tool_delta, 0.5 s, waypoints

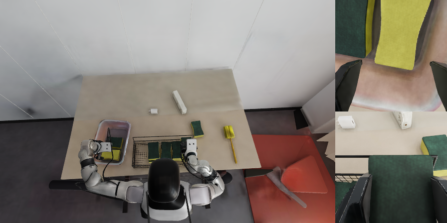R 89 968 367, -13 48 87, 99 9 10, 50. L -392 1017 327, 12 98 14, 4 13 -99, 70. Camera 1110, -2 86 50, 100 2 0

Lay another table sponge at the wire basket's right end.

R482508514495490502484 L500500500500500500499
